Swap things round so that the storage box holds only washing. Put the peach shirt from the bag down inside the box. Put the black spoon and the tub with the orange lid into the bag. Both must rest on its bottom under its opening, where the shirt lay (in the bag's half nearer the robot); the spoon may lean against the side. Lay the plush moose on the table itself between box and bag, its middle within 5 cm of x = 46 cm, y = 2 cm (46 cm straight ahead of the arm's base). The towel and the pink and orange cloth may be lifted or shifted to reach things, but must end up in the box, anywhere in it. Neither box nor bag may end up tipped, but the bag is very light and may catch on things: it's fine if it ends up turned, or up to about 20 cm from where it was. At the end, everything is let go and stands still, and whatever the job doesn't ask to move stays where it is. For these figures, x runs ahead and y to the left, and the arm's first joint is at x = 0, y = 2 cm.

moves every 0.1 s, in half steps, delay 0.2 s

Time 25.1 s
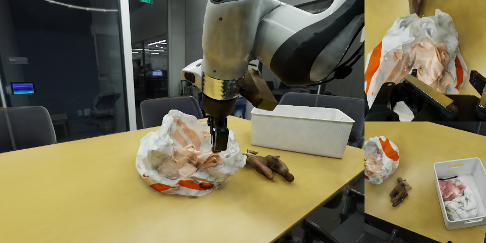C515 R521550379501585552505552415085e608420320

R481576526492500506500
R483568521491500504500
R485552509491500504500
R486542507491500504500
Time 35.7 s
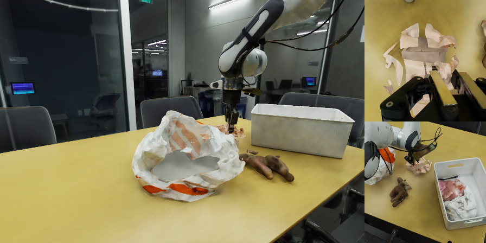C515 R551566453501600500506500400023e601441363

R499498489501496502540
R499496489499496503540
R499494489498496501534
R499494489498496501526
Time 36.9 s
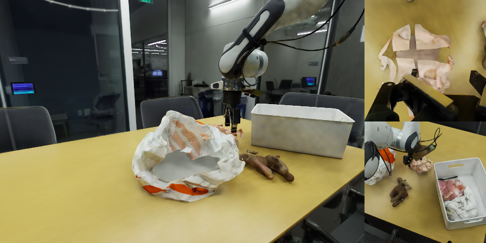C515 R551567452501600500508500400085e601440362

hold
hold
hold
hold
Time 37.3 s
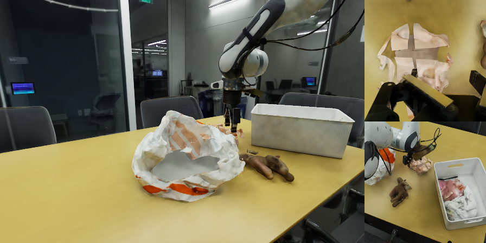C515 R550566452500600500507500400085e601440362

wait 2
R499454503
R499408503
R502366504
R506342504
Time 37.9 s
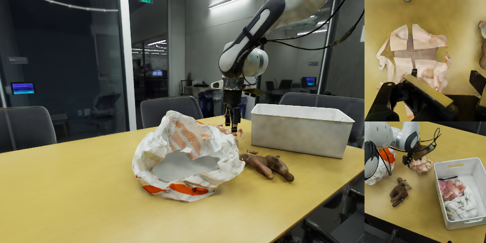C515 R551565451501600499507499400085e602439361

R524366504503512501500
R542400505500524500500
R561448507499540498500
R572480508496552497500
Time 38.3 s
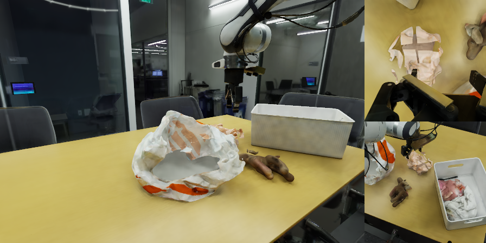C515 R552544451500600499506499400085e605433354

R581502508496558497500
R585508507496560497500
R586508504498560496500
R587502501497560495500
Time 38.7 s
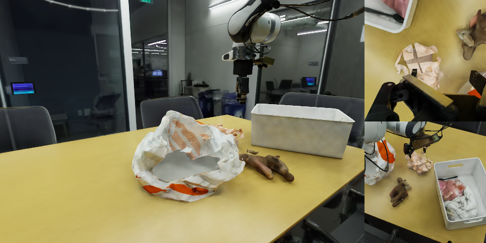C515 R561538452501600497484497401085e609430351

R586500500497560495500
R584498500498560496500
R585498502498560496500
R587500501498562496500
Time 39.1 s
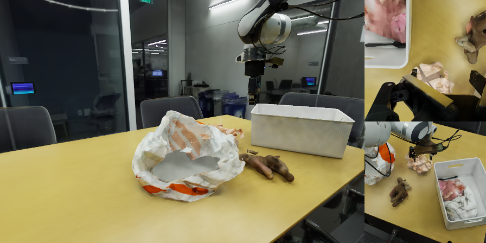C515 R574539453502600495458496409085e611429351

R587500501498562496500
R584500500498562496500
R584500500497560495500
R584500500497560495500
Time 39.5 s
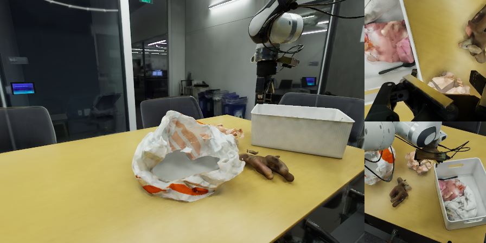C515 R588539454501600492432495427085e615428350

R585500502497560495500
R585500502497562495500
R585500502497562495500
R585500502498562496500
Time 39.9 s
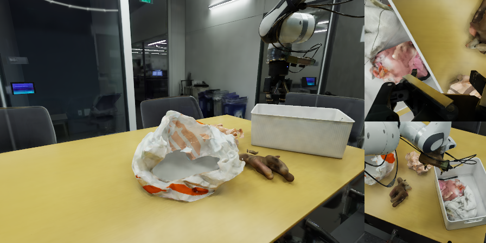C515 R599539454500600490416495446085e617428350

R585500502498560496500
R585500502497560495500
R585500502497560495500
R583500503497562495500
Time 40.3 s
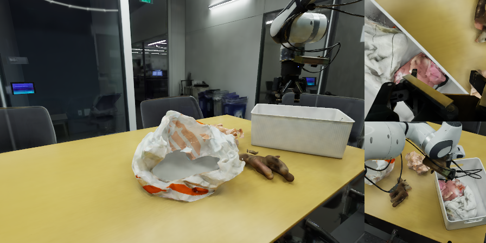C515 R611539454499599489404495471085e620428350

R584500505497562495500
R584502505496562495500
R580502507496558495500
R570502509496552495500
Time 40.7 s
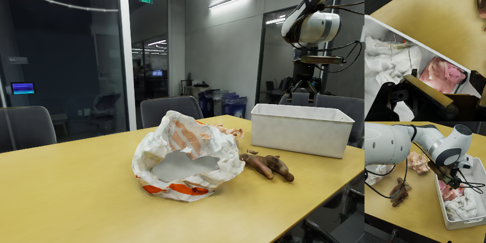C515 R625539454496599488400496503085e622428350

R561502513497544493500
R540502514497532495500
R534504517497528495500
R531504519497524495500
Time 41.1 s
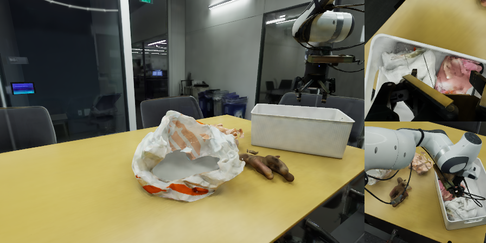C515 R633538453494599487402497522085e624427350

R533506518497524495500
R535506519497522495500
R533506520497522495500
R533508520497522495500
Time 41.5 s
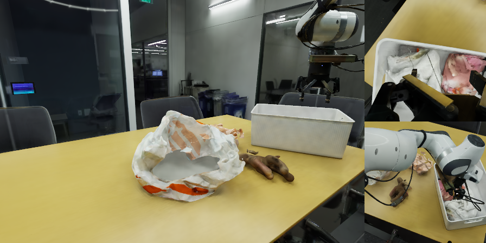C515 R636538453493599487405497531085e625427350

R533508520497520495500
R529508520497518495500
R523508520497514495500
R517508518497510495500
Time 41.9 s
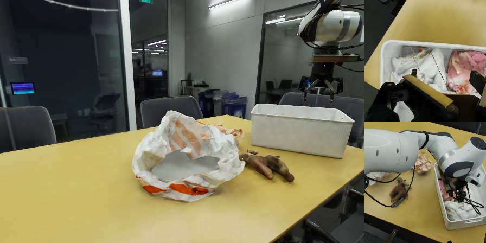C515 R640538453492599488407497537085e626428351

R514508520497508495500
R513508518497508495500
R513506518497508495500
R514506516497506495500
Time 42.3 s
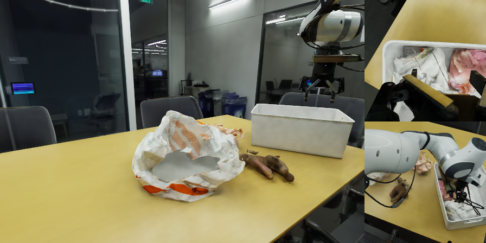C515 R640538453492599487408498539085e626428351

R512506512498504496500
R510504507
R505500502
hold
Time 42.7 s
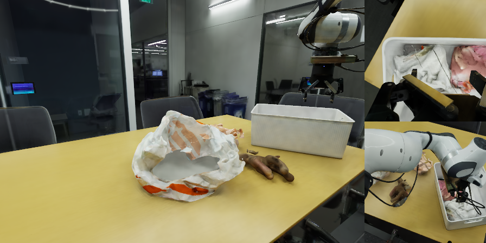C515 R642539455493599487409499542085e625429354

R500496496
R500496496
R500498496
R500498496
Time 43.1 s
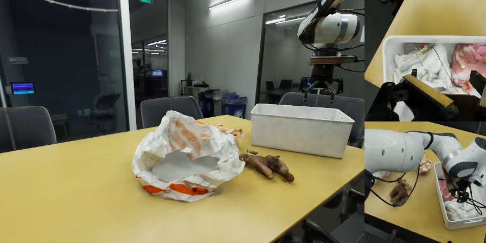C515 R642539456494599487409500542085e625430354

R500498496
R500498496
R500498496
R500498496
R498498496
R497498495
R497498495
R497498495
R497500495
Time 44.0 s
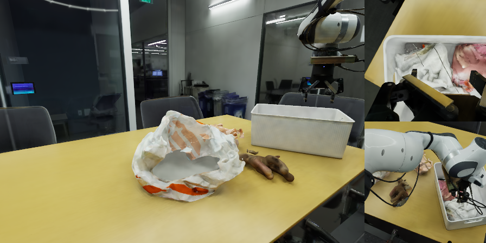C515 R642539456494599487409500542085e625430354

R498502496
R498502496
hold
hold
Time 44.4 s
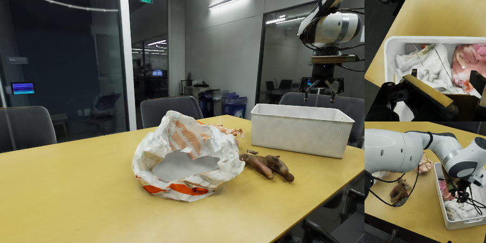C515 R642539455494599486409500542085e626429354

hold
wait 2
R496530500
R494560496
R493578494
